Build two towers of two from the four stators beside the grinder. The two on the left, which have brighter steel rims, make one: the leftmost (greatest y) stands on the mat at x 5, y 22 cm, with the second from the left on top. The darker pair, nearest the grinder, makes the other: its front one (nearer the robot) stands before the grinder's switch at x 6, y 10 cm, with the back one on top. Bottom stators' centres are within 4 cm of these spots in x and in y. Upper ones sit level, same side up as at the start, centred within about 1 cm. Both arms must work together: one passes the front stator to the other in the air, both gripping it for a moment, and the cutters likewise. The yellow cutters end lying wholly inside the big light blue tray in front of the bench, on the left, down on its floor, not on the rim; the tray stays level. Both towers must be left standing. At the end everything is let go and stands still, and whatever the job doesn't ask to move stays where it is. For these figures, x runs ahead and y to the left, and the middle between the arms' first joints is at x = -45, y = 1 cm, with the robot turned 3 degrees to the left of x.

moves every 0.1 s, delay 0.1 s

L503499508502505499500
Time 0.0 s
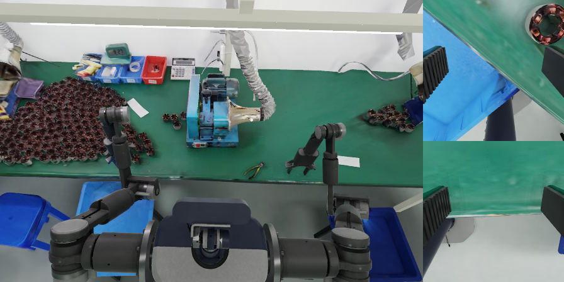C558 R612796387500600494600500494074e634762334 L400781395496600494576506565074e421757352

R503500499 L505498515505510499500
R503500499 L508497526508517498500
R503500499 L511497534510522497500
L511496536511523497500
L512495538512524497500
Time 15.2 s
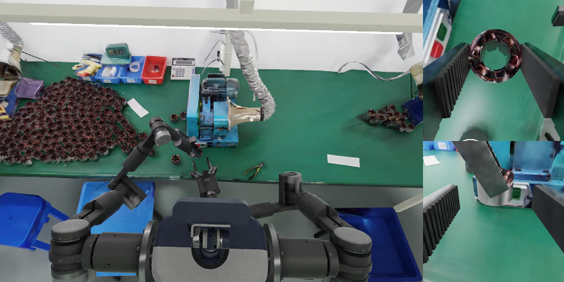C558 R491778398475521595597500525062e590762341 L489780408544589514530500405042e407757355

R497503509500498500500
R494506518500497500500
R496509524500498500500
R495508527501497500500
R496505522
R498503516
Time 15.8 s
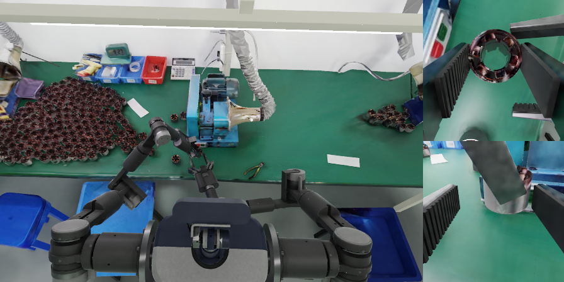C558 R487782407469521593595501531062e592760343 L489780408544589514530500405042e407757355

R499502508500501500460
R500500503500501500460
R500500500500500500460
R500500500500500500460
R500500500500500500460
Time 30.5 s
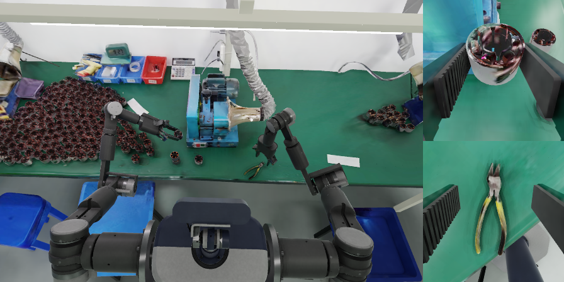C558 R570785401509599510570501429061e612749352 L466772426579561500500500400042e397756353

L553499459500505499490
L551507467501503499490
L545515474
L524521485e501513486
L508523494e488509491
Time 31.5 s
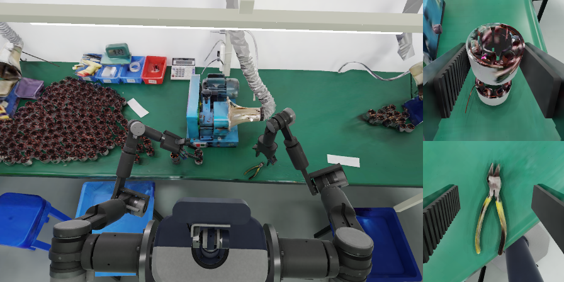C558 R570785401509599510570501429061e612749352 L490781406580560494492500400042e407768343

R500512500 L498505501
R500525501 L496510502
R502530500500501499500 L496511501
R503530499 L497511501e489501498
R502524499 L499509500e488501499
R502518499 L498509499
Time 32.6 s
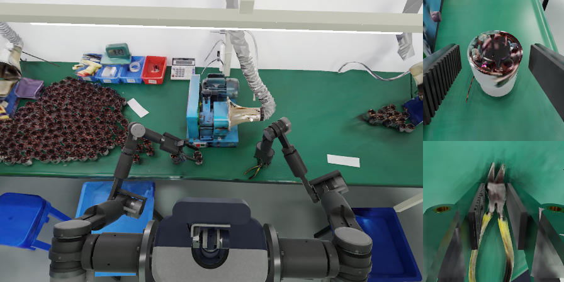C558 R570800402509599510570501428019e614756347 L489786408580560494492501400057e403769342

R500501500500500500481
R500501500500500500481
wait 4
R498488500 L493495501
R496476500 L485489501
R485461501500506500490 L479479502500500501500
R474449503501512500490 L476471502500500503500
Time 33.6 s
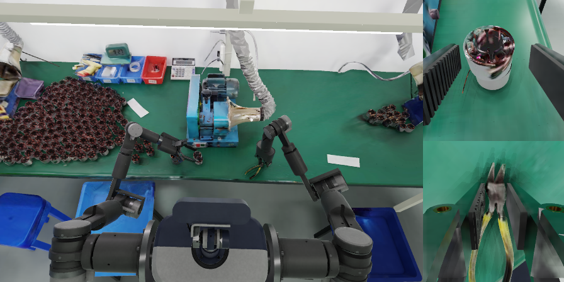C558 R570795401511599509568499426019e612753349 L485784407580560493492500400057e402768343

R462458504501519501490 L500464501501500507500
R455472504501524501490 L524460499502500511500
R451479503501525501490 L536459496502501512500
R450480501500526501490 L538459495502501512500
R445486501500520501490 L538480496502501507500
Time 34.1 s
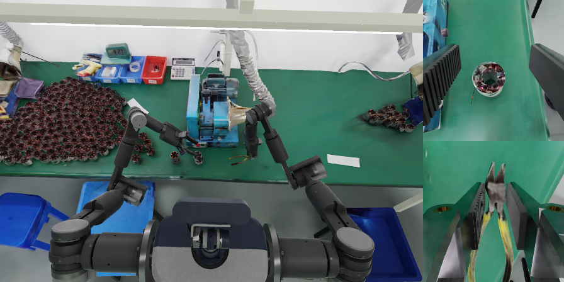C558 R551778403514599505530500405019e588742357 L490766406568573494493498400057e406757354

R438490501500515501490 L538500497502501504500e513488510
R452495499499508501490 L528510496e500495504
R467497498499502501490 L515512498
R484498498e493490502 L506507499
R495499499e502494503 L502502499
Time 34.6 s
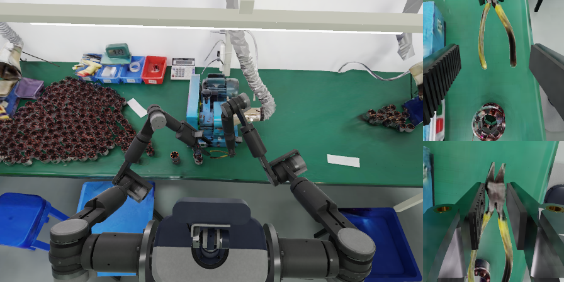C558 R529775404513599501510499401019e568733356 L504766404564577496492501400057e412751359

R501500502
R501500501
hold
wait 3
L505507498
L509514497
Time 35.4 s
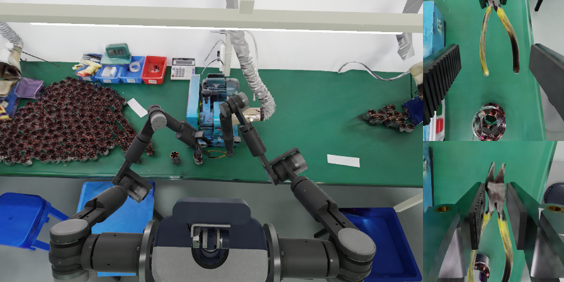C558 R528775404513599501511499401019e568732357 L504766405563577496493501400057e412752359

L512519495
L514521495e493505497
L512517496e489501500
L506513498
L503507499500500500460
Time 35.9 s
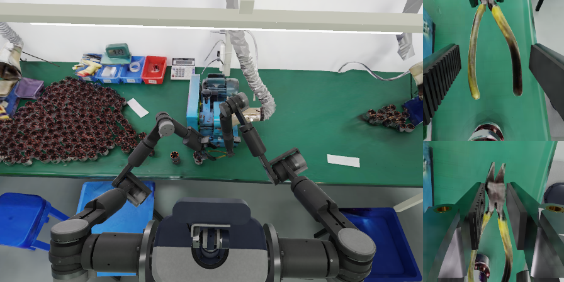C558 R528775404513599501511499401019e568732357 L511774403564577496492501400057e411754357

L501502499500500500460
L500500500499500500460
L500500500500500500460
L500500501500500500460
L500500500500500500460
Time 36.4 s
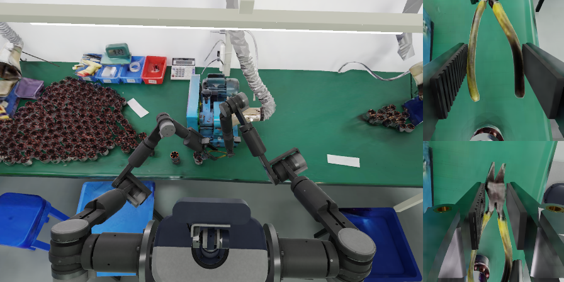C558 R528775404513599500511499401019e568732357 L511776403564577496492501400045e411755356

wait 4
R500500500500500500525
R500500500500500500525
R500500500500500500523
R500500500500500500507
hold
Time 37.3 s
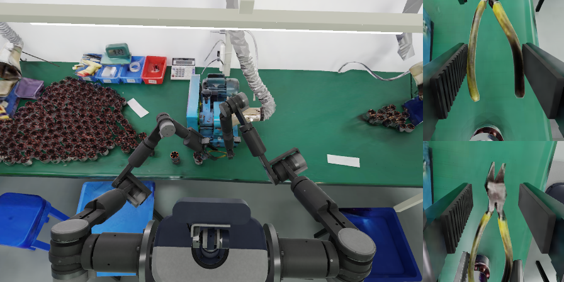C558 R528775404513599500510499401041e568731357 L511776403564577496492501400045e411755356

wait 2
R503487499 L488497500
R506475499 L475494501
R525469499 L455490499500503500490
R543469496 L442488494500506500490
R556479496e546503513 L435489491500509500490
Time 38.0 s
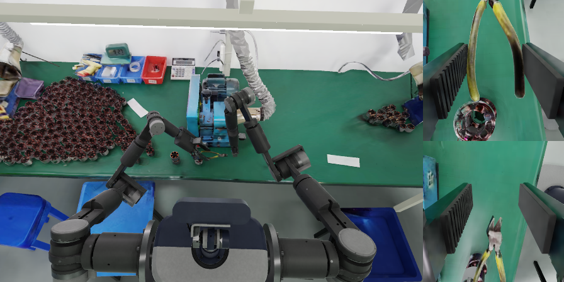C558 R535765402513599500511499401041e572729359 L498773400564577492488499401045e403755356

R559490496e551508509 L435491488500512501490
R548495498 L435495486500511501490
R532497499 L436498485501510500490
R516499499 L437505481501509500490
R505500500 L437511478500508501490
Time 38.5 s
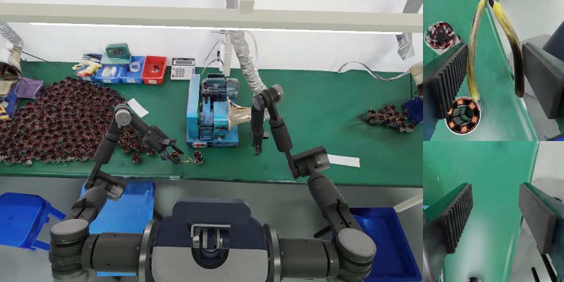C558 R557759400514599502510500400041e590731363 L465769393561577478466501406045e382752354

L439517476499507502490e471510477
L441520474500507501490e473512474
Re506496502 L444520473500507500490
Re507495502 L442521473499506501490
R502500501 L441522472499507501490
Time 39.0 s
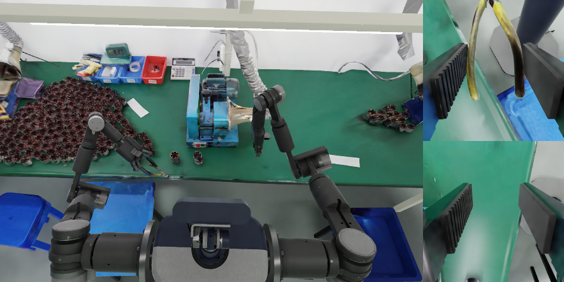C558 R558760399513599501510500401041e592731363 L434778380556577469451501413045e365756342

L441522471500507501490
L443524470500506501490e478507468
L444526469499505501490e481508467
L454532468499504501490
L458538465499503501490
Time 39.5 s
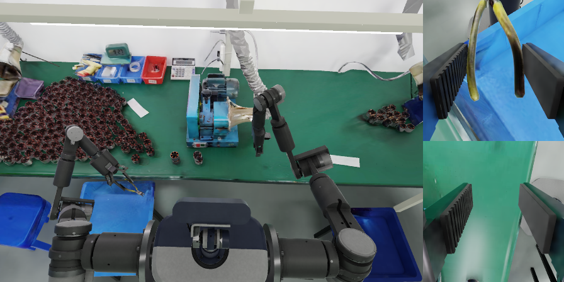C558 R558760399513599501510500401041e593731363 L404790365551578463440501420045e352759325

Re507495502 L465544462
Re507494503 L471548460
R502499501 L476550460e501518454
L479552460e506517456
L490551472
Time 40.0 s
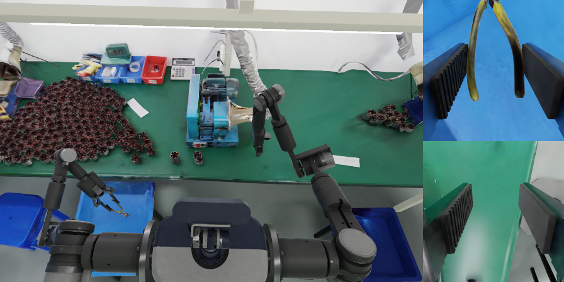C558 R558760399513599501510500401041e594730363 L386814347549578462437501422045e347765304

L499550482
L503539490
L504527496
Re506495502 L503513499
Re506496502 L501504499e506504502
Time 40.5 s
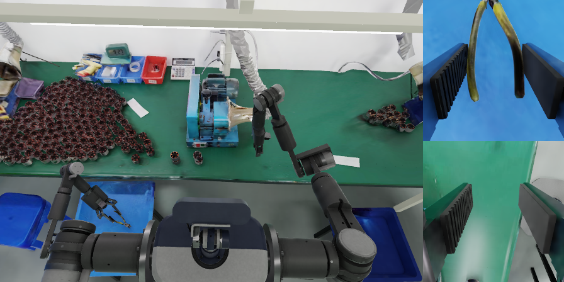C558 R558760399513599501510500401041e595729364 L385834341549578461438500421045e350770295

Le505503502
hold
hold
hold
L500501500
L500502500
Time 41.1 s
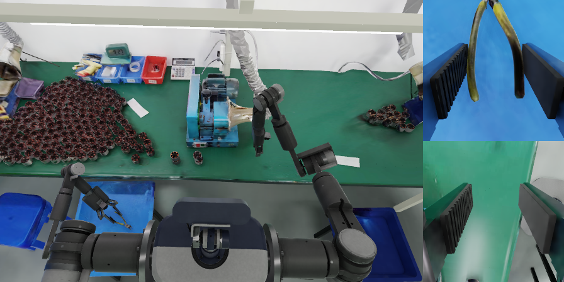C558 R558760399513599501510500401041e596728364 L386835341549578461438500421045e351771294

L500502500
L500502500
L501502500
L501502500
L500503500
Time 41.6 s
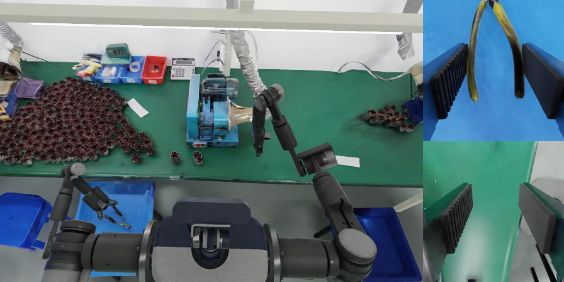C558 R558760399513599501510500401041e596728364 L385835341549578461438499421045e351771294

L500502500
L500502500
L500502500
L501503500
L500502500
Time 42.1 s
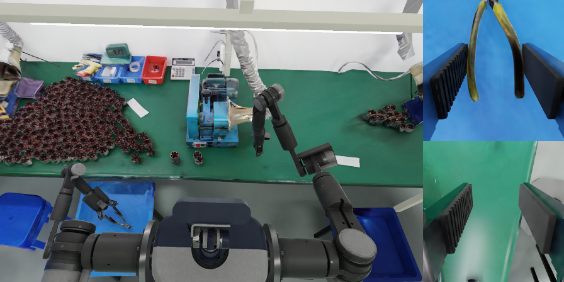C558 R558760399513599501510500401041e596728364 L385836341549578461438500421045e351771294

L500502500
L500503500e506504502
L500503500e506504502
L502502501
hold
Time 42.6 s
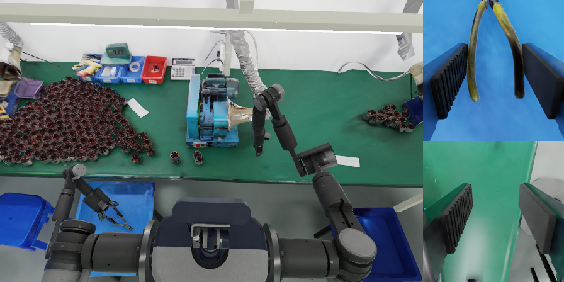C558 R558760399513599501510500401041e596728364 L385838340549578461438499421045e353772294

L500502500
L500503500
L500502500
L500502500
L501502500
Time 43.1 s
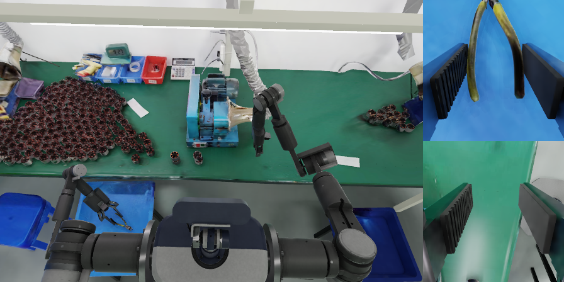C558 R558760399513599501510500401041e596728364 L385839340549577460438499421045e353772294

L501502500
L500502500
L500503500
L500503500
L500502500
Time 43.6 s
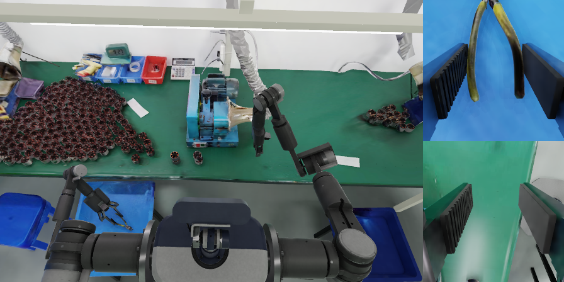C558 R558760399513599501510500401041e596728364 L385840340549578461438499421045e353773294

L501502500
L501502500
L500502500
L500500500
hold
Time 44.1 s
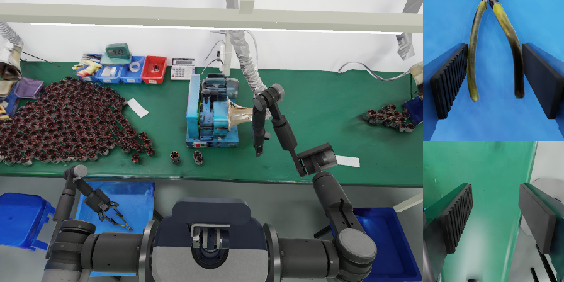C558 R558760399513599501510500401041e596728364 L385841340549577460438500422045e353773295

hold
L500499500
L500498499
hold
hold
L500500500500500500517
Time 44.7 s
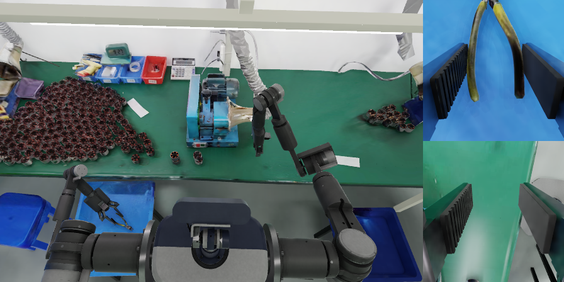C558 R558760399513599501510500401041e596728364 L385840341549578461438500422045e353773295

L500500500500500500517
L500500500500500500516
L500500500500500500508
hold
hold
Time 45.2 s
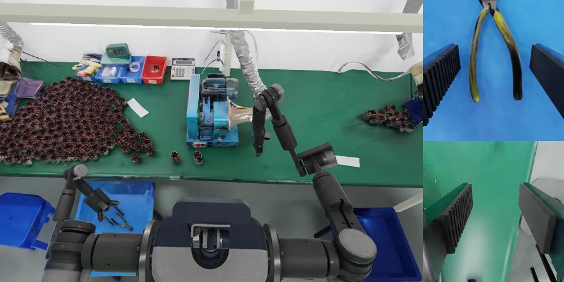C558 R558760399513599501510500401041e596728364 L385840341549578461438500422058e353772295

hold
L495489503
L491478507
L487462514
L484448518
L487445522
L491445524e497488531
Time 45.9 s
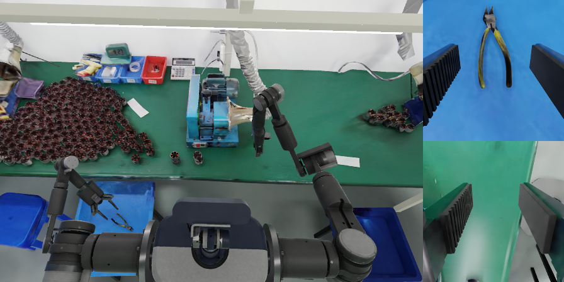C558 R558760399513599501510500401041e596728364 L381820346550577460438499421058e350768302

L494458520e501492526
L498472515
L499487507
L499496503
hold
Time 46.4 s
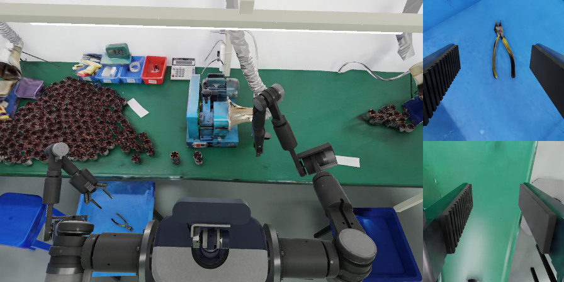C558 R558760399513599501510500401041e596728364 L379807352550577461438500421058e349765310

hold
hold
hold
hold
hold
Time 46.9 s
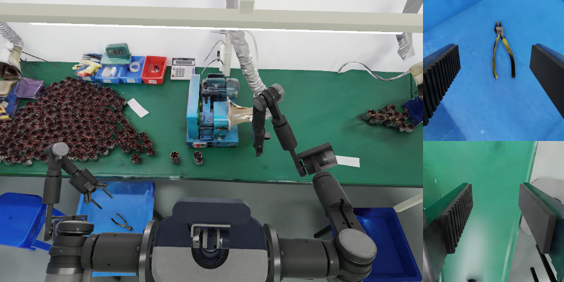C558 R558760399513599501510500401041e596728364 L379807352550577461438500421058e349765310

hold
hold
hold
hold
hold
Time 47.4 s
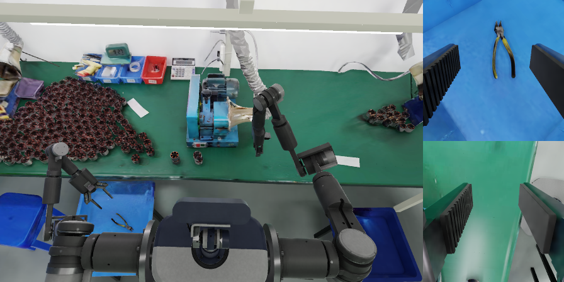C558 R558760399513599501510500401041e596728364 L379807352550577461438500421058e349765310

hold
hold
hold
hold
hold
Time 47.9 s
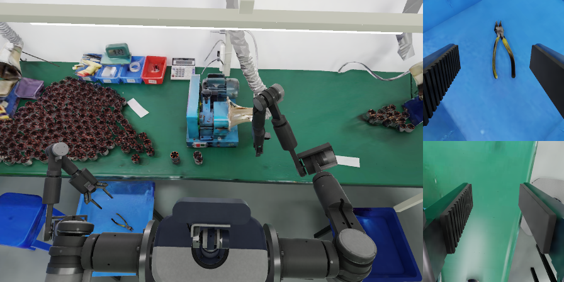C558 R558760399513599501510500401041e596728364 L379807352550577461438500421058e349765310

done
